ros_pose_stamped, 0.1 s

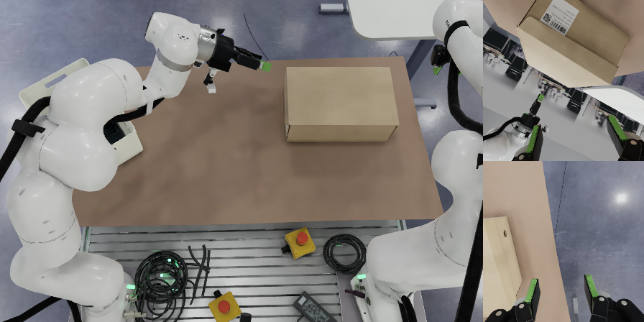R 540 -606 218, 0 -3 -100, -8 -100 3, 61. L 582 -78 220, -5 -89 -44, 77 24 -59, 85. Camera -146 3 1177, 40 0 -92, -3 -100 -1
right_pose: {position: {x: 0.5396, y: -0.6063, z: 0.2179}, orientation: {x: 0.999, y: -0.039, z: 0.000, w: 0.017}}
right_gripper: {position: 0.0612}
left_pose: {position: {x: 0.5819, y: -0.0785, z: 0.2204}, orientation: {x: 0.377, y: 0.761, z: -0.486, w: 0.205}}
left_gripper: {position: 0.0846}

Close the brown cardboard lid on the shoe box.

finished: true
